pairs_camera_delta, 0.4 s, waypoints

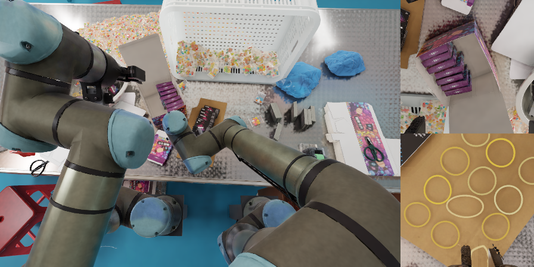R -72 79 836, 2 37 93, 32 88 -35, 18. L -220 -156 534, 2 -10 100, -100 1 2, 88. Camera 852, -2 -37 -93

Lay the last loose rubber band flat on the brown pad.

R: position x=-6 y=+10 z=+24 grip=+16
